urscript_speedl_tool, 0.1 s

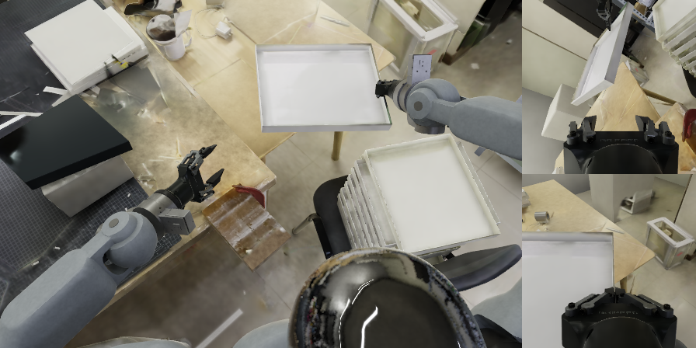R 309 871 747, -8 66 74, 100 6 6, 2. L -97 840 500, 48 37 80, 21 83 -51, 62. Camera 1115, 0 88 48, 100 0 0

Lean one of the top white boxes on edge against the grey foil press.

speedl(in_tool([0.020, -0.065, 0.000, 0.03, 0.00, -0.04]), a=5) # right
rq_move(255) # right
speedl(in_tool([0.117, 0.031, 0.112, 0.08, 0.25, 0.36]), a=5) # left
rq_move(101) # left
